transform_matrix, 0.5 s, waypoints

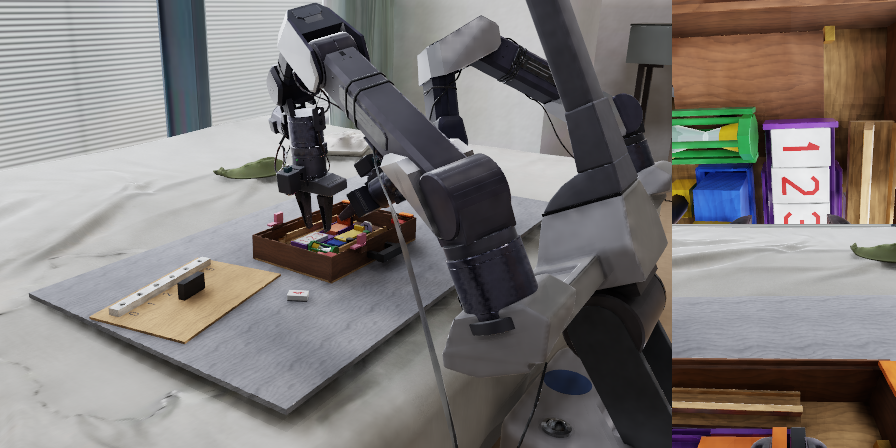R 381 -26 63, 79 -4 -61, -5 -100 0, 16. L 387 65 71, -2 -13 -99, 100 -6 -1, 35. Camera -256 941 436, 54 -78 -32, -82 -57 0
right matrix: 0.605 -0.053 0.794 0.381 -0.031 -0.999 -0.042 -0.026 0.796 0.001 -0.606 0.063; gripper: 0.016
left matrix: 0.062 0.998 -0.022 0.387 0.990 -0.064 -0.125 0.065 -0.127 -0.014 -0.992 0.071; gripper: 0.035

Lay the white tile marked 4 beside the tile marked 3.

right matrix: 0.604 -0.053 0.795 0.381 -0.032 -0.999 -0.042 -0.026 0.796 0.000 -0.605 0.063; gripper: 0.000
left matrix: -0.146 0.988 0.056 0.353 0.963 0.155 -0.219 0.130 -0.225 0.022 -0.974 0.107; gripper: 0.046
